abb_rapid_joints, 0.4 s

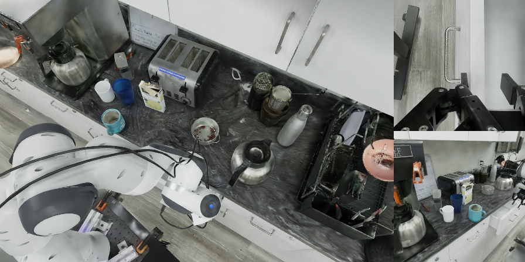R joints 3 20 -28 -142 55 138 5, 397 -127 -36, 7 42 -90, 98 16 15, 46. Camera 245 -328 1021, 34 29 -89, 65 -76 0
MoveAbsJ [2.6,19.5,-27.6,-141.9,54.6,137.8,5.3], vmax, fine, tool0;
g_MoveTo 46.0;

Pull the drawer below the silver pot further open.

MoveAbsJ [1.1,23.1,-28.1,-143.6,55.1,137.9,1.6], vmax, fine, tool0;
g_MoveTo 45.6;
